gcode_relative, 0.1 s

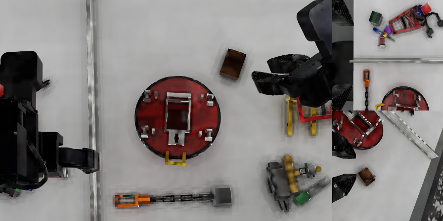R 494 -194 169, 38 43 -82, 55 -82 -17, 29. L 343 176 230, 1 -6 -100, -4 -100 5, 99. Camera 203 11 1071, 25 -2 -97, -8 -100 0

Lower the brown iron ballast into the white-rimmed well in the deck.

T1 G91 G1 X14.3 Y0.6 Z-5.7 A-2.5 B-0.2 C6.0 S28.1
